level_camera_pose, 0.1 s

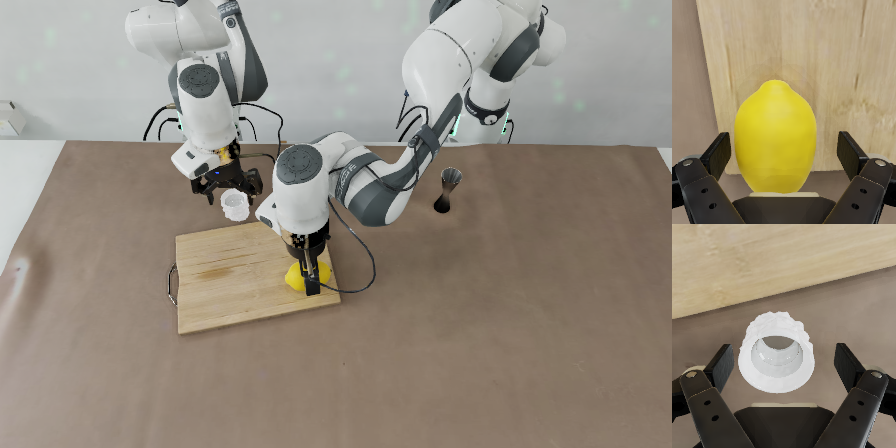R -231 838 659, -1 100 0, -100 -1 1, 88. L -49 837 475, 0 100 3, -20 -3 98, 88. Camera 883, 1 81 58, 100 -1 0
R442710415499600500400499501088 L488709369500600503480497598088

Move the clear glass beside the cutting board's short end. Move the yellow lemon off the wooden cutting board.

R443712416499600500400499503088 L488712368500600501477500597088
